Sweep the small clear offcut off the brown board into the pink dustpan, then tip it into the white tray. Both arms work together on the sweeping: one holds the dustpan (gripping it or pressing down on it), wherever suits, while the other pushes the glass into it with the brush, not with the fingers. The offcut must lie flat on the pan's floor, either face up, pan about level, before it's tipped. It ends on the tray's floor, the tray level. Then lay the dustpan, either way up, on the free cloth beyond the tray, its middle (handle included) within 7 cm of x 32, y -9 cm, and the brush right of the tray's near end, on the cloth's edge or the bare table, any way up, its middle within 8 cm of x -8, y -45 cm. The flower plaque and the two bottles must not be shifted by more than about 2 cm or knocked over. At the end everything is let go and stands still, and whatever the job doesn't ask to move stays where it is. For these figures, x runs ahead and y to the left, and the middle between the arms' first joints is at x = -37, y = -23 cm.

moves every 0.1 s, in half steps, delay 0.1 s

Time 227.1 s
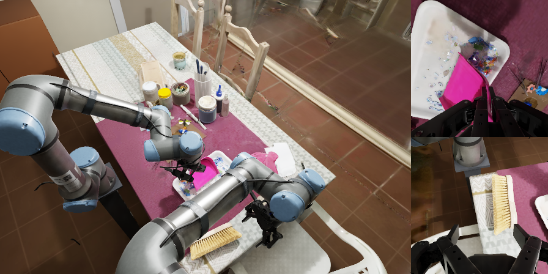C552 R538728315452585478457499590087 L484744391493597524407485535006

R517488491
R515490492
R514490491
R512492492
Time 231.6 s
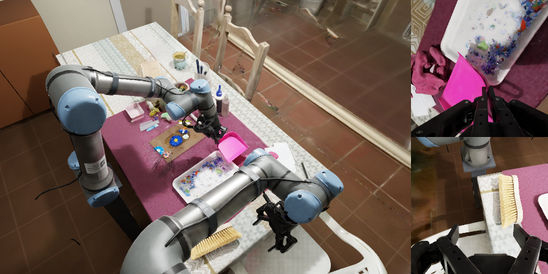C552 R546722311452585478457499590087 L517746431528594481410533529006

L570580628479498473495
L540556587488498481495
L518524540495498490495
L505506510
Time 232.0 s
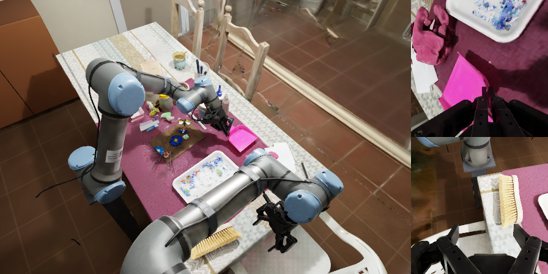C552 R546722311452585478457499590087 L528759451542586470416549523006

hold
hold
hold
L500512500
L500524500
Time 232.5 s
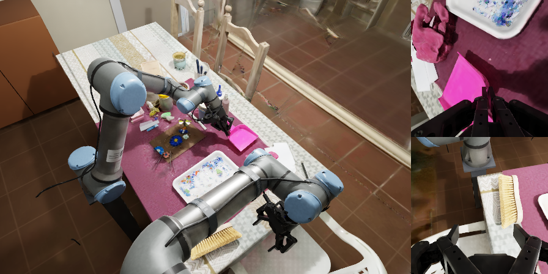C552 R546722311452585478457499590087 L529759452543585470416550522006

L500524500
L500524500
L500526500
L499524499
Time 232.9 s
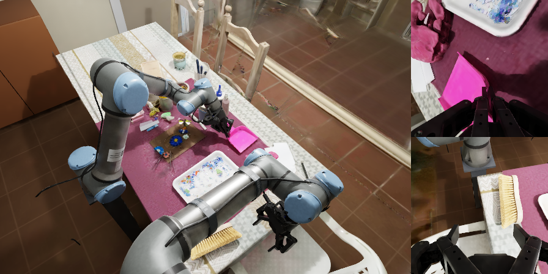C552 R546722311452585478457499590087 L529763452543585470416550523006

L499512499500500500524
L500500500500500500524
L500500500500500500524
L500494500500500500512
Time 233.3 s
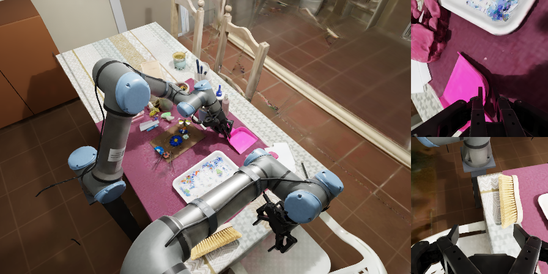C552 R546722311452585478457499590087 L529765452543585470416550523023

L499496499
hold
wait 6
L497488503
L495478506
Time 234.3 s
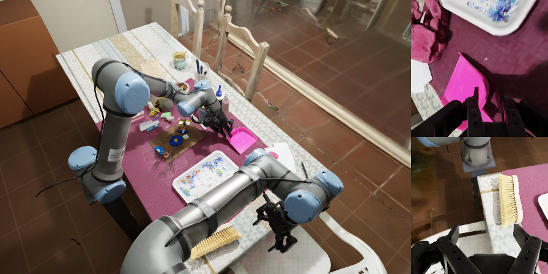C552 R546722311452585478457499590087 L529765452543585470416550523029

L492468506
L492468509
L490466508
L493472507
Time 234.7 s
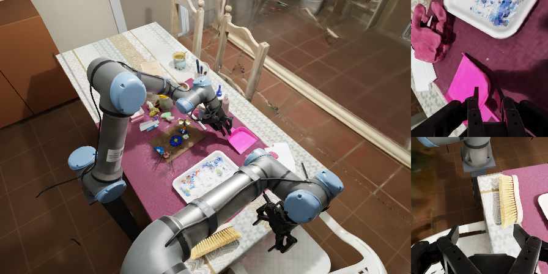C552 R546722311452585478457499590087 L527759453543585470416550523029

L493472502
L494472497
L493466496
L491468495
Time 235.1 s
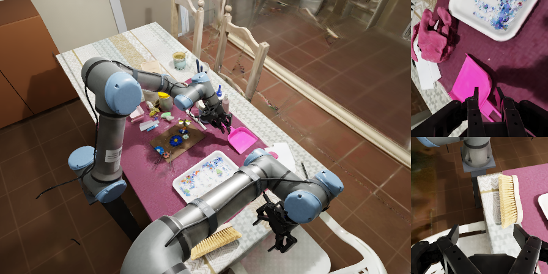C552 R546722311452585478457499590087 L526754453543585470416550523029

L491468495
L493474496
L492476490
L492476488
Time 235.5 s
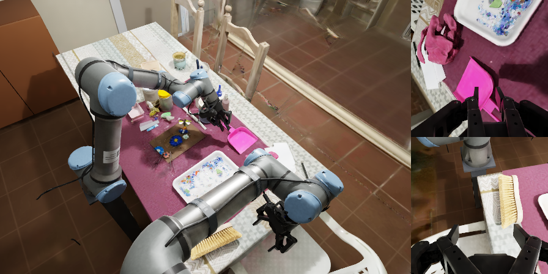C552 R546722311452585478457499590087 L525749452543585470416550523029

L491474483
L492474482
L492474482
L495476485
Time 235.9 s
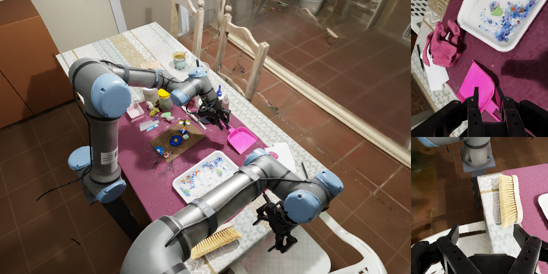C552 R546722311452585478457499590087 L523744449543585470417550523029

L497486492
L498496496
hold
hold
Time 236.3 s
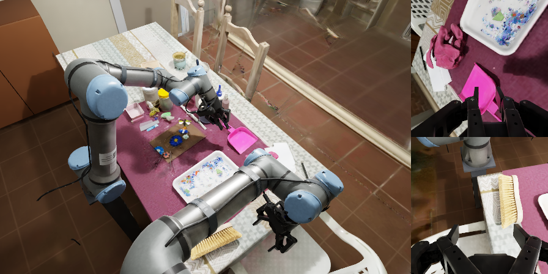C552 R546722311452585478457499590087 L523742448543585470417550523029

hold
hold
hold
hold
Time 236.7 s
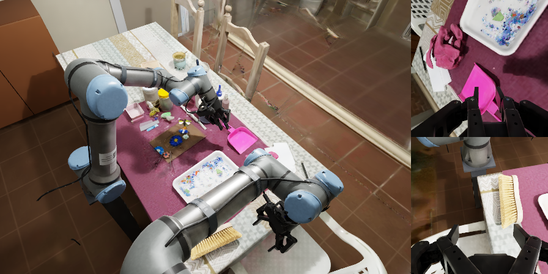C552 R546722311452585478457499590087 L523742448543585470416550523029

hold
hold
hold
hold
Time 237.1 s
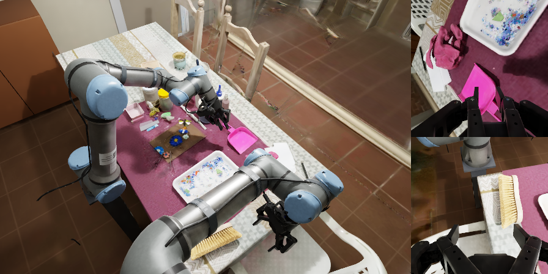C552 R546722311452585478457499590087 L523742448543585470416550523029

hold
hold
hold
hold
